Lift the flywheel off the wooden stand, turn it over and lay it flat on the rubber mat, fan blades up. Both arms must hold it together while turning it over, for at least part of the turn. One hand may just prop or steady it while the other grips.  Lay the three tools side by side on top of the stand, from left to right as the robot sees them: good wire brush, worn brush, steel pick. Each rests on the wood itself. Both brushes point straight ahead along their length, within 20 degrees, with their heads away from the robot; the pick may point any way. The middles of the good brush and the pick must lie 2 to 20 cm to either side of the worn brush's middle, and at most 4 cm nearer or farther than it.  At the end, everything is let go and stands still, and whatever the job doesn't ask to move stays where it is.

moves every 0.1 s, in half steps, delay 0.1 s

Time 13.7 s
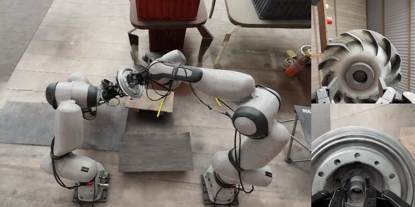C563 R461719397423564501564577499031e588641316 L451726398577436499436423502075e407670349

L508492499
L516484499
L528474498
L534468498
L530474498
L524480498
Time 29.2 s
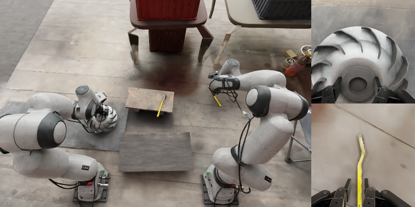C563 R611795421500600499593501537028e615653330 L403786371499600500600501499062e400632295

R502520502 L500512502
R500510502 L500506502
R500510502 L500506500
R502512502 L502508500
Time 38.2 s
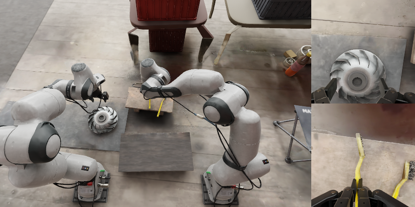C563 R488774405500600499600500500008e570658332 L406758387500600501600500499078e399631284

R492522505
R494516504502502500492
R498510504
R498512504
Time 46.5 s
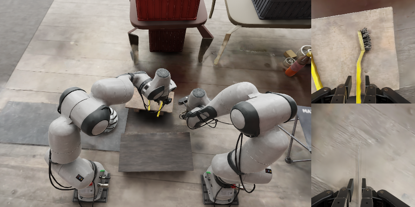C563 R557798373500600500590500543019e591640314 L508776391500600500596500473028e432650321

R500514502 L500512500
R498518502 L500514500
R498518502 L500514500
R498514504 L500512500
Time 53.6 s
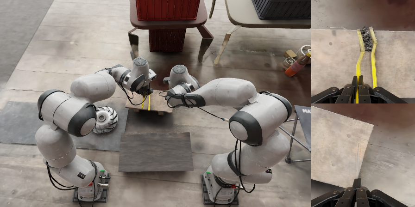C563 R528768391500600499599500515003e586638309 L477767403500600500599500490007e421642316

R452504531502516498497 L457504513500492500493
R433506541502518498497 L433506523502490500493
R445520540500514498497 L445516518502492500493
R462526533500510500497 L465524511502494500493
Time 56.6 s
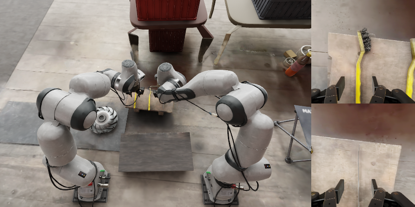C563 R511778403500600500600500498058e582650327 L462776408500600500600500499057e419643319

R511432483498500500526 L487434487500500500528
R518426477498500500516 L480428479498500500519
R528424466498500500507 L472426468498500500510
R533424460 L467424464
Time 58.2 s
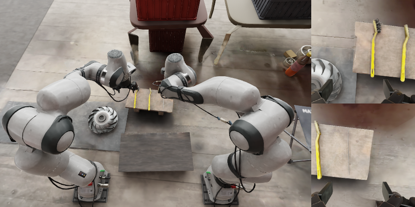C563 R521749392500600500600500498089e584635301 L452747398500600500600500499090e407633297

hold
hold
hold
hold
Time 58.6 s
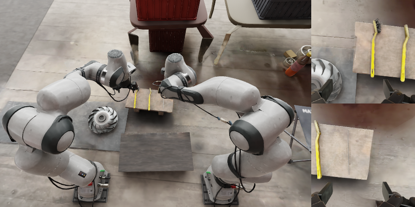C563 R521749392500600500600500498089e584635301 L452747398500600500600500499090e407633297

hold
hold
hold
hold
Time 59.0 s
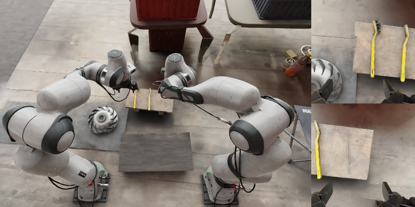C563 R521749392500600500600500498089e584635301 L452747398500600500600500499090e407633297

done
